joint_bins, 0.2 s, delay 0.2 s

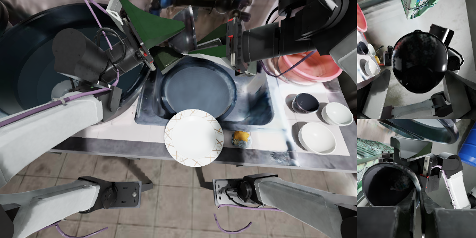R joints 6 80 83 -59 -52 102, 288 -41 530, 26 82 -52, -91 3 -41, 5. L joints -15 83 43 64 48 -95, 314 -8 535, 41 -87 27, -31 15 94, 85. Camera 42 4 752, 39 -2 -92, -2 -100 2

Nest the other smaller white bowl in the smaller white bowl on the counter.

126 130 130 124 126 124 0 129 127 127 128 129 127 255
